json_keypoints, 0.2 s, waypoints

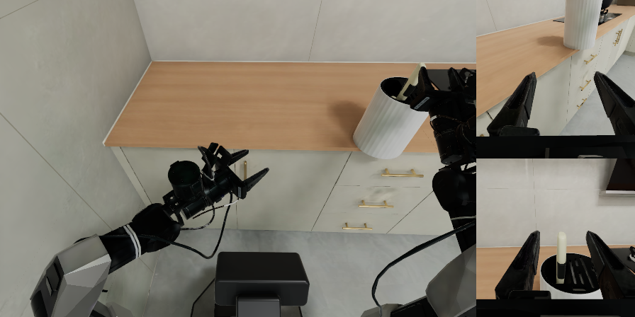R 396 -397 502, 93 -9 34, -10 -100 0, 54. L 299 -12 332, 61 -79 0, -79 -61 0, 69. Camera -64 20 753, 66 1 -75, 0 -100 -1
{"right": {"points": [284.4, -386.2, 460.4, 400.2, -360.3, 501.6, 392.8, -434.4, 501.6]}, "left": {"points": [225.6, 83.0, 331.4, 263.4, -39.2, 331.7, 334.0, 15.0, 331.6]}}

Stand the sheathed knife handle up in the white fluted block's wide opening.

{"done": true}
